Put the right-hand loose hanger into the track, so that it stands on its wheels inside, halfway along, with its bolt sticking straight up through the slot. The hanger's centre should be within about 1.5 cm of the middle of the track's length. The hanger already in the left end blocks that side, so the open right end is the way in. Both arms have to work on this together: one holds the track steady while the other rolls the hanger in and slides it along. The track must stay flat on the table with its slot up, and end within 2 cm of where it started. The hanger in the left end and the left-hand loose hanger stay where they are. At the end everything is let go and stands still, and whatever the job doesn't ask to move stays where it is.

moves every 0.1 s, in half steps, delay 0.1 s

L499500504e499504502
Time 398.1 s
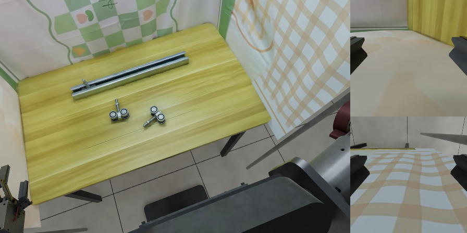C567 R613639363503600500535499406082e657585341 L372689288469537588513593466082e411640149

L502500513504500499500e495516507
L501500526508496494500e493534514
L500500540510496497500e491550524
L502502554514494490500e488566534
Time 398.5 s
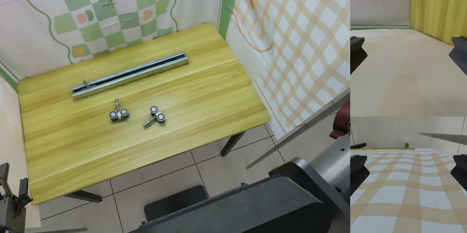C567 R613639363503600500535499406082e657585341 L372689291467534588515594469082e410645151

L506504566514496490500e486576546
L510508578514496490500e483586560
L517510591515496488500e482590574
L525510602512498489500e481592589
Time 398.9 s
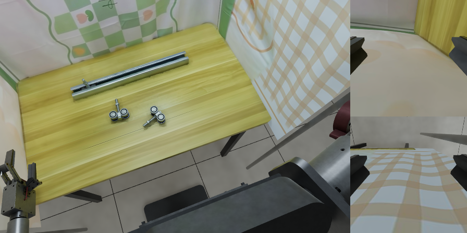C567 R613639363503600500535499406082e657585341 L373692304465529589524595478082e408660161

L536512613508500490500e480590603
L546510620505504491500e478582615
L558506629503508492500e480574629
L567498634499510496500e480562639
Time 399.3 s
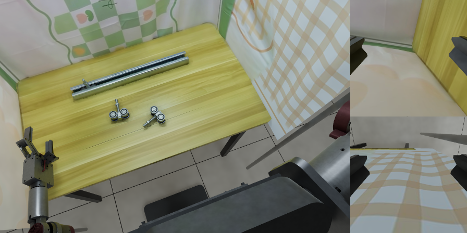C567 R613639363503600500535499406082e657585341 L381697326468529590530593481082e405677183

L573494636496512499500e481548648
L578488634494516506500e481532650
L578478627492518510500e482516651
L573470617491518514500e484500645
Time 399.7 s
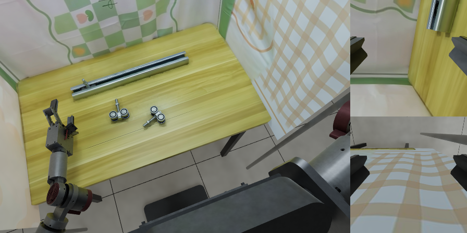C567 R613639363503600500535499406082e657585341 L397699352477535591526592472082e401686212

L566464606490518518500e486486641
L555458596490518522500e488474634
L545452588489516524500e491464626
L533452573489512526500e493456616
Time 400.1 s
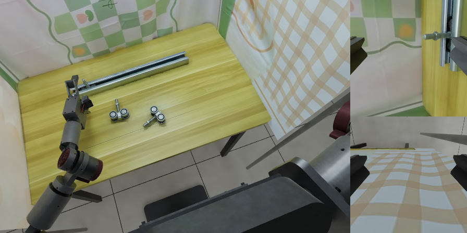C567 R613639363503600500535499406082e657585341 L411695373484541590508591459082e399683240

L524448564491510524500e494452602
L515448554492508523500e495454585
L506454543493506521500e497456569
L501460532495504515500e496462554
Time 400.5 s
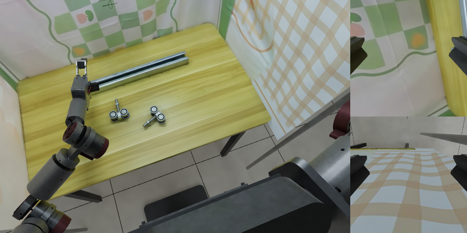C567 R613639363503600500535499406082e657585341 L416688384483546587489587452082e398675259

L496470522496502511500e495472537
L495480513499502508500e495484520
L495488507e495494507
L495494502
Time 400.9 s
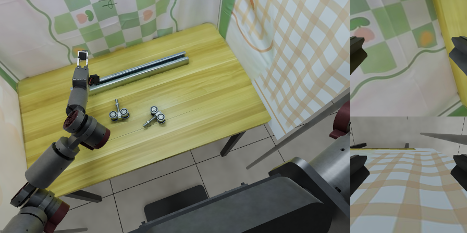C567 R613639363503600500535499406082e657585341 L416683388481548586482584449082e398670266

L497496503
L497498503
L497496501
L497498501
hold
L482508502496496499500e499496504
L440534506485488495500e495488515
L395564507471478487500e490474528
L374584497461472478500e486464540
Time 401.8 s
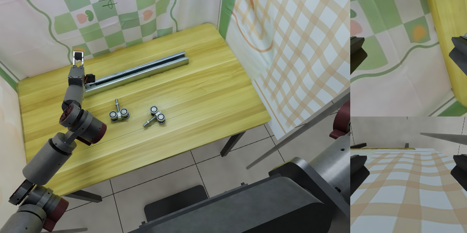C567 R613639363503600500535499406082e657585341 L408689388477555580487580442082e397668269

L390592480456472467500e485456543
L426592463454476456500e486452544
L477578456459482449500e488452540
L517558457465488449500e490456535
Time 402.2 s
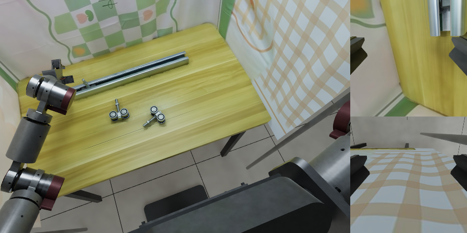C567 R613639363503600500535499406082e657585341 L388710382483583553517555418082e394659277

L539532467475494457500e492464527
L535514480487498472500e497478516
L515502495496500488500e498490506
hold
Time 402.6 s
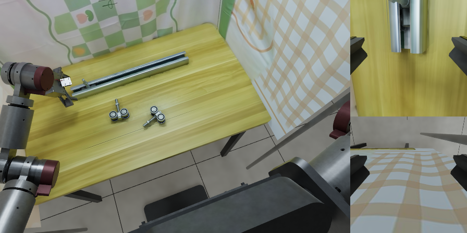C567 R613639363503600500535499406082e657585341 L394716376504592538532535412082e393653281

hold
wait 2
R502508501e503504499
R504528506497498503500e512516496
R512554508491496507500e525532490
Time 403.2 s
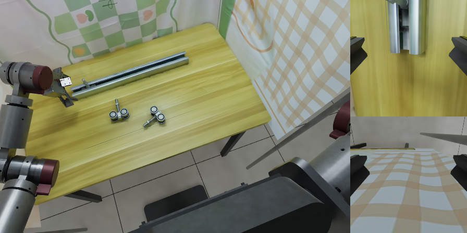C567 R613639363503600500535499406082e657585340 L394716376505593538533534412082e393653282

R522584510487496508500e536548483
R530610506486498510500e545558474
R542632496485498512500e553568459
R554650481483496513500e556572445
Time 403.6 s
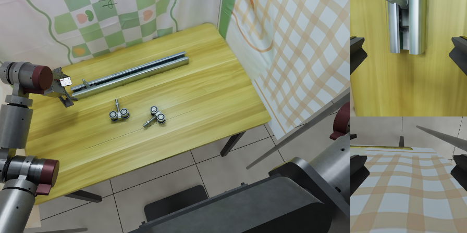C567 R617655365497600493539494408082e664594337 L394716376505593538533534412082e393653282

R563664461483496513500e556572431
R572674436483496511500e554568415
R573672414485494512500e549564403
R573666390488492511500e540554393
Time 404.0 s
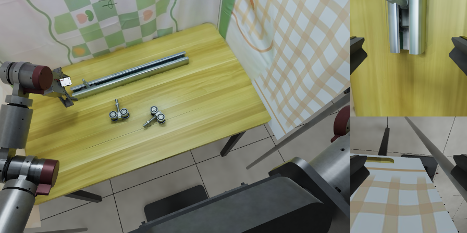C567 R631694356488597480547488413082e676610321 L394716376505593538533534412082e393653282

R570654370490494511500e533542384
R562636350488494509500e523530383
R551616344491494507500e514518390
R540594345493494508500e505510396
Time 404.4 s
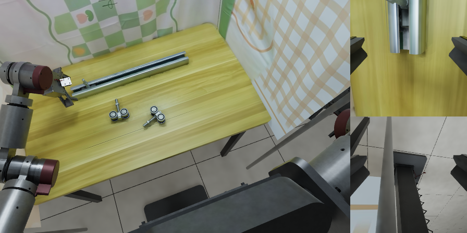C567 R644724329482594472555486418082e682618299 L394716376505593538533534412082e393653282

R529572358494496506500e499504408
R517554381494496504500e496500428
R509536410e495498447
R504518446497498501500e497496467
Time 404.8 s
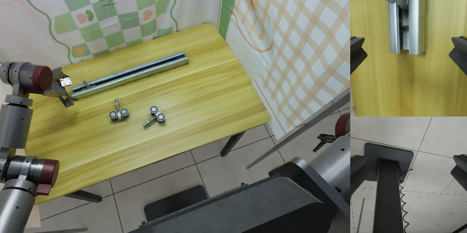C567 R649738304480593468560486421082e683619282 L394716376505593538533534412082e393653282

R502506477e498498487
R501502496
hold
hold
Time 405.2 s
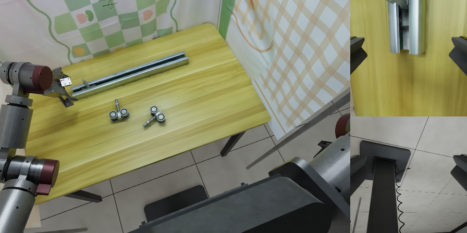C567 R650740297479592467561486422082e682620278 L394716376505593538533534412082e393653282

hold
R477504498504498506500e497508490
R413512501512488521500e490534469
R325516503523478542500e476572447
R241500518538470560500e458602432
R170460533552464574500e434630428
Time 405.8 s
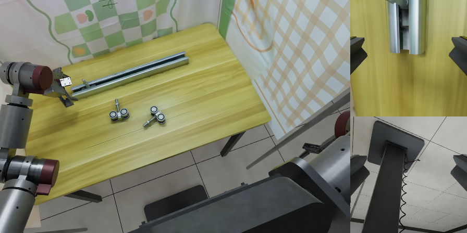C567 R625742297464590475571509430082e679628271 L394716376505593538533534412082e393653282

R293464526533480546500e455584460
R272420533541478551500e437592467
R178338545569466575500e401624463
R280374534547482553500e426586476
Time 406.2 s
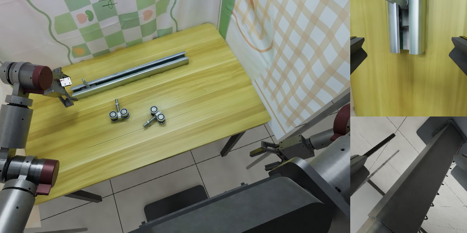C567 R569728303431572491569561460082e666649261 L394716376505593538533534412082e393653282

R312342527548486551500e421574484
R267252523571480568500e387594489
R353324513545490546500e420562497
R401338505539494539500e430544500
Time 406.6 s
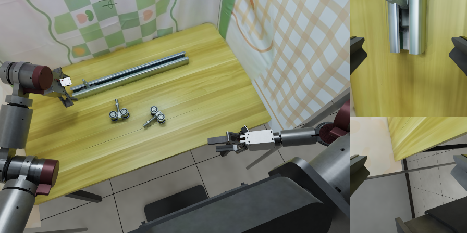C567 R527693308409541503541591498082e649666257 L394716376505593538533534412082e393653282

R402308495548494543500e421546502
R434348495533498533500e438532501
R477438500512500515500e474514501
R496486501
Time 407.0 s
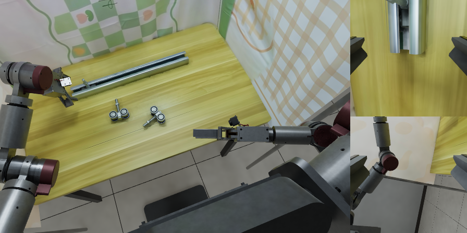C567 R509660308401513507515595527082e635674257 L394716376505593538533534412082e393653282

hold
hold
hold
R497506501503500499500e492504499
R491518507508498496500e485510507
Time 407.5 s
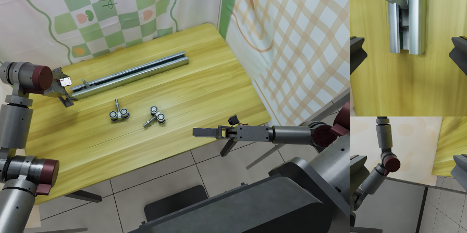C567 R509659308401512508514595528082e634675258 L394716376505593538533534412082e393653282

R481534517513496494500e475522523
R470550525518492492500e463530538
R460560528523490489500e451536548
R450570533530486487500e443538558
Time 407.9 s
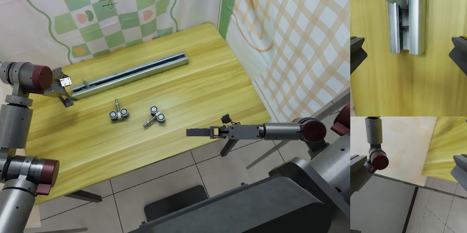C567 R504668312402517505518590539082e628679263 L394716376505593538533534412082e393653282

R441576534535482485500e433536569
R430580537538478482500e421534580
R424580535541472481500e411526589
R421578531543468479500e406516592
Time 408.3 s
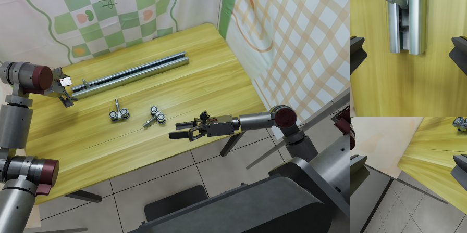C567 R492686318405530497521573565082e614686277 L394716376505593538533534412082e393653282

R420572527543464479500e403504595
R422566523547458476500e399490600
R430558524549456475500e396476601
R439550527549452475500e398462595
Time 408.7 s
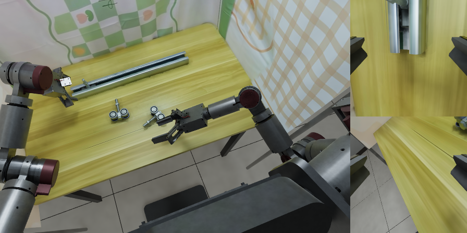C567 R477704323415550484509543590082e594686297 L394716376505593538533534412082e393653282

R452544527548450473500e399448592
R465530532546450472500e405438583
R482518538546452472500e412430575
R496510541542454472500e424426564
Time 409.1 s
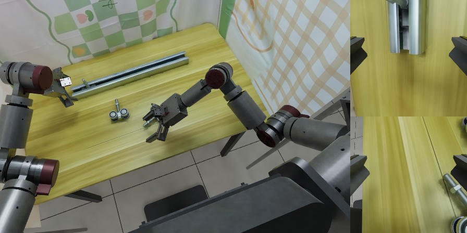C567 R469714328432570478482514597082e576677313 L394716376505593538533534412082e393653282

R507500547538458471500e430424554
R516490550533464472500e440424544
R521484548530466475500e449428535
R524480545525472477500e459438526
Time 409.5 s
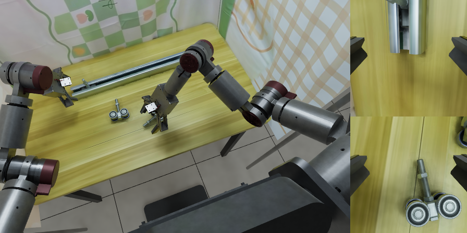C567 R472716338459590483449493586082e561661325 L394716376505593538533534412082e393653282

R521478537519480481500e468448518
R517482529514484486500e479462512
R509488516509492493500e487478506
R502494505e497494501
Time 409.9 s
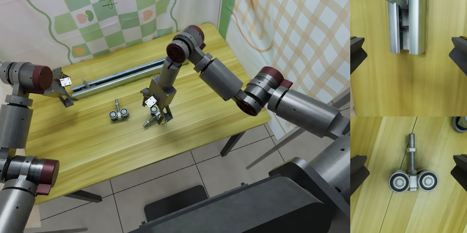C567 R477713345473596490436490576082e555651329 L394716376505593538533534412082e393653282

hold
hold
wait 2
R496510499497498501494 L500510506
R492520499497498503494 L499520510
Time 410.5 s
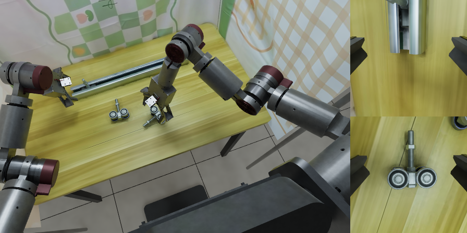C567 R477713346474596491435490576081e554651329 L393717376505593537533534412082e393653282

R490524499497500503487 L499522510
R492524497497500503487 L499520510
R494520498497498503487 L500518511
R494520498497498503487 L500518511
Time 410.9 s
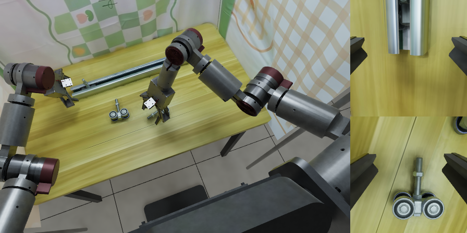C567 R475717345471595489435489575066e555651329 L392722378504593537533534412082e393652282

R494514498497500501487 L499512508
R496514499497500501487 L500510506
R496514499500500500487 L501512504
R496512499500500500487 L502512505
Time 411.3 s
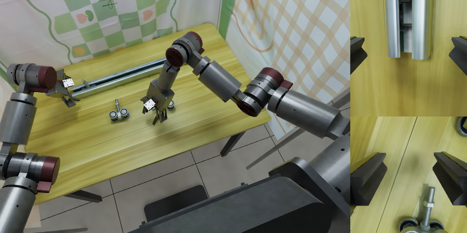C567 R474720345470595487435490575048e555652329 L392724380504593537533534412082e394651283

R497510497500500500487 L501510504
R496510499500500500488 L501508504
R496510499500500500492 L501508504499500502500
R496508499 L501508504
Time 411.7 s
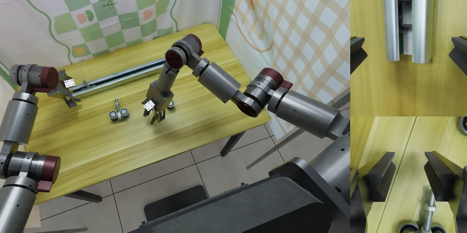C567 R473723345470595487435490575032e555652329 L392726380504593537533534412082e395650284

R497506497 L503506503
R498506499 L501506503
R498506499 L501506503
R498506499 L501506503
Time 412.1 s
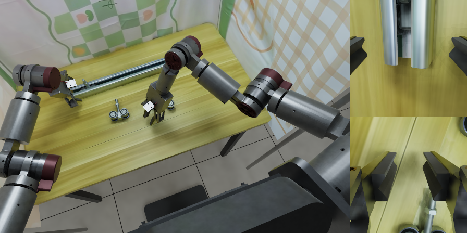C567 R473724344470594487435490576029e555652328 L393728381504593537533533412082e395649284

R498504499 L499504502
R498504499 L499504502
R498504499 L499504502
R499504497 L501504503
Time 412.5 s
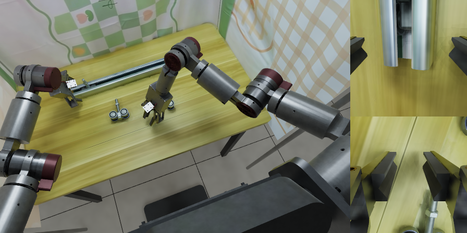C567 R472725344470595487435490576029e555652328 L393729381504593537533534412082e396649285

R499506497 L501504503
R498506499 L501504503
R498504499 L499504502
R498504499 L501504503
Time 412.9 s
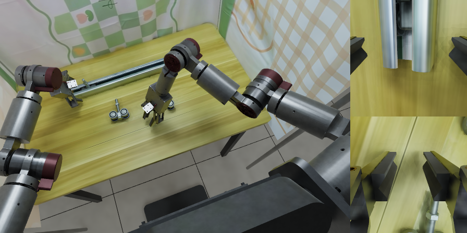C567 R472726344470595487435490576029e555652328 L393730382504593537533534412082e396648285

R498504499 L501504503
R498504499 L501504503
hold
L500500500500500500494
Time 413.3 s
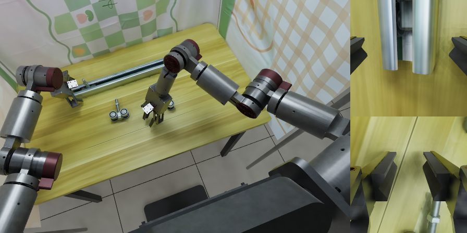C567 R472727344470595487435490576029e554652328 L393731382504593537533534412082e397648286

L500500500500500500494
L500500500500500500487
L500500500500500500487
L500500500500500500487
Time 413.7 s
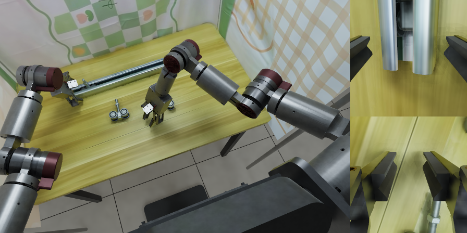C567 R472727344470595487435490576029e554652328 L393731382504593537533534412074e397647286

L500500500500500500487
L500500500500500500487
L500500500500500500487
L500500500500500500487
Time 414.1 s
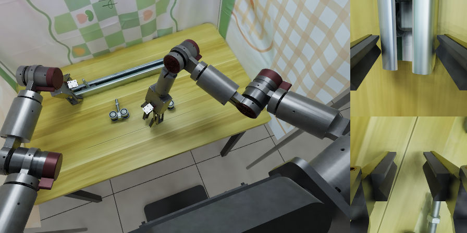C567 R472727344470595487435490576029e554652328 L393731382504593537533534412059e397647286

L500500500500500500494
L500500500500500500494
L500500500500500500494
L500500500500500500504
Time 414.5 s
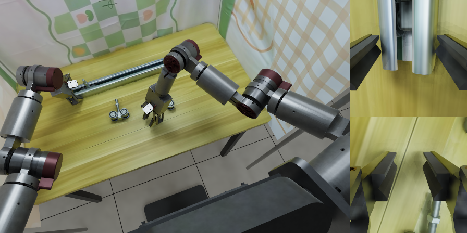C567 R472727344470595487435490576029e554652328 L393731382504593537533534412059e397647286

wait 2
R506480508
R512460519503504499500
R515468524505506498500
R515482524506506496500
R513488522504506495500
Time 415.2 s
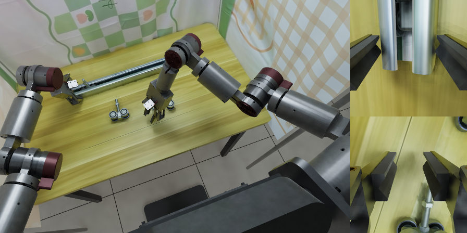C567 R473722346471595489436489576029e555652329 L393731382504593537533534412059e397647286

R513488524503506497500
R509492516
R509496516503504497500
R513498522506506496500
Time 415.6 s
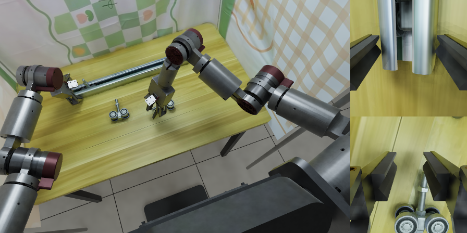C567 R476720351473596493439489579029e555651330 L393731382504593537533534412059e397647286

R515498524506506496500
R515498524503506497500
R509498516
R507504515503504497500
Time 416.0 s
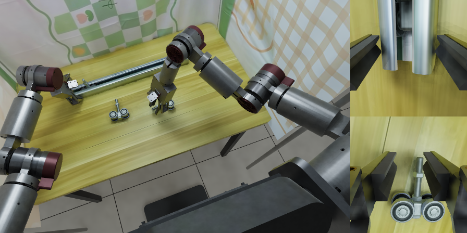C567 R479720355475597497442488581029e555650331 L393731382504593537533534412059e397647286

R509508516503504497500e494500492
R507506517503504497500e496502492
R504506512503504499500
R506506513503504499500
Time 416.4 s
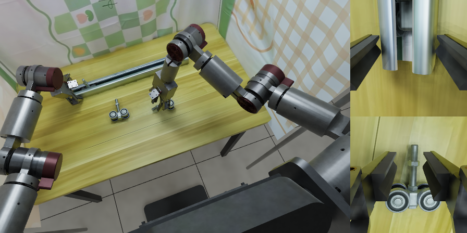C567 R481721359477597499444488582029e555650331 L393731382504593537533534412059e397647286

R506506513503504499500
R504504508
R501506503
R499510502
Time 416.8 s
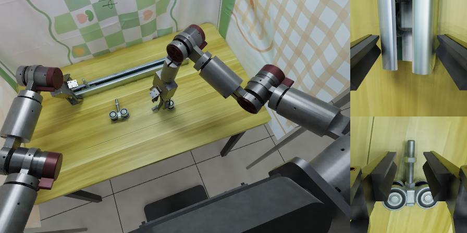C567 R481721360478597502445486582029e555650331 L393731382504593537533534412059e397647286

R499510502
R499508502
R499508502
R499508502
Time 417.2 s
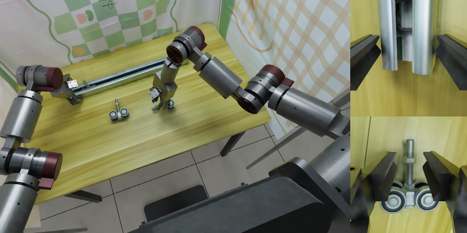C567 R481723361478597502446486583029e555650330 L393731382504593537533534412059e397647286

R500506500
R500506500
R500506500e493498491
R499506502e493498491
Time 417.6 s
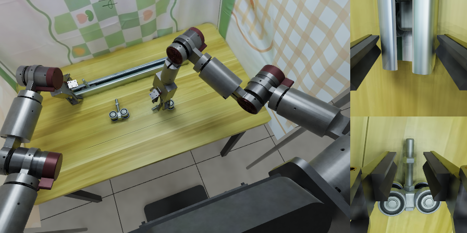C567 R481725362478597502446486583029e555651330 L393731382504593537533534412059e397647286

R497506497
R499504497
R500504500501502498500
R499504502
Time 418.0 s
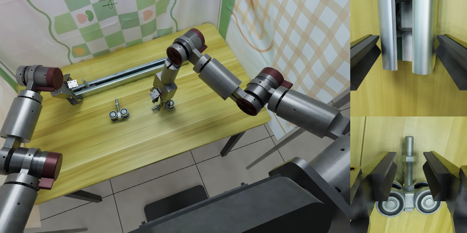C567 R481726362478598502446486583029e555651329 L393731382504593537533534412059e397647286

R498504499
R498504499
R500504500
R499504502
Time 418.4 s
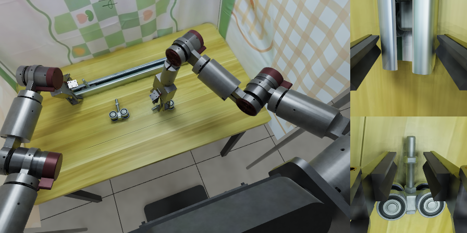C567 R481727361479598502446487583029e554650329 L393731382504593537533534412059e397647286

R499504502
hold
hold
hold
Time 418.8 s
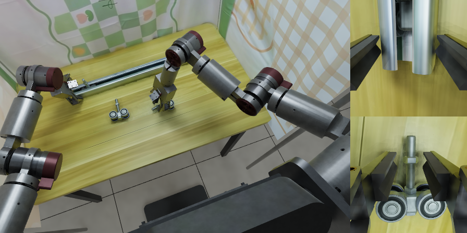C567 R481728362479598502446487583029e554650329 L393731382504593537533534412059e397647286

hold
R500502500
R500504500
R499504502
R497506501
R497506501
R499504502
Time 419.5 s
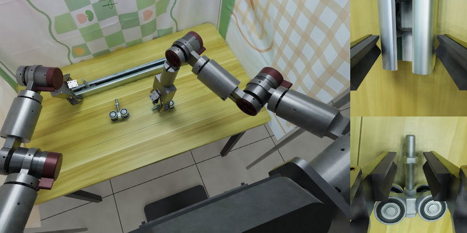C567 R481729362479598502447487584029e554650329 L393731382504593537533534412059e397647286

R500504500
R498504499
R498504499
R500506500
